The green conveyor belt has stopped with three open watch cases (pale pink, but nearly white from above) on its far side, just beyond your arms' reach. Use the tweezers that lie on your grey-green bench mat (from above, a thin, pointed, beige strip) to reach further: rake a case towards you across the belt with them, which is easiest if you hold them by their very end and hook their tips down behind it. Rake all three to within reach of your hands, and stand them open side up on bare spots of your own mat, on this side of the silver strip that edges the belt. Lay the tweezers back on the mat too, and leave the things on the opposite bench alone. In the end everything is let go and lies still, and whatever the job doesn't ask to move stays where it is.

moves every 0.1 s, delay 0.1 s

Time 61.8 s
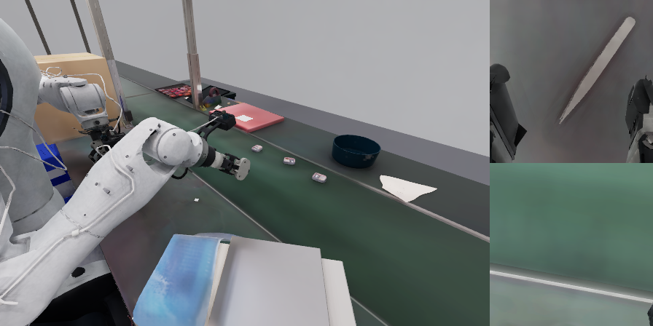C532 R491589393552557563578498438121e413582298 L393609409528592472428501431076e304549460

hold
L497503499501508501460
L495507499501515501460
L496509500502517501473
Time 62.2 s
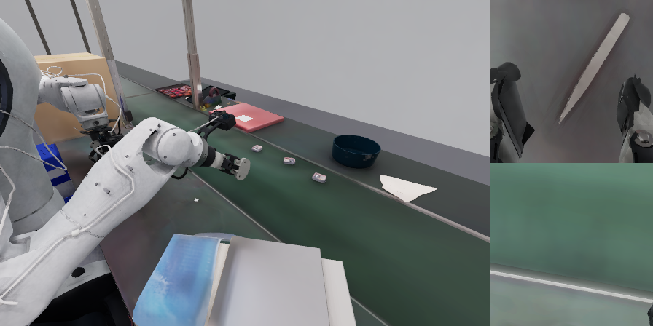C532 R491589393552557563578498438121e413582298 L392609408525592470422501437054e305549460

L496509500502517501492
L497509500502516501500
L497510501502516501500
L497510500502516501500
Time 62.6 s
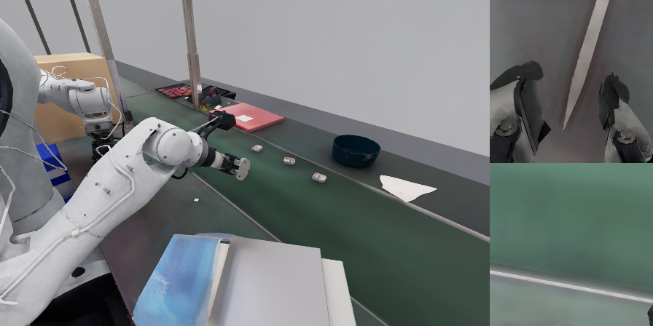C532 R491589393552557563578498438121e413582298 L390613407515593467409500459037e309549461

L497510501502516501500
L497510500502513500500e512494506
L499510501501508500500e511492507
L499507502501505501500
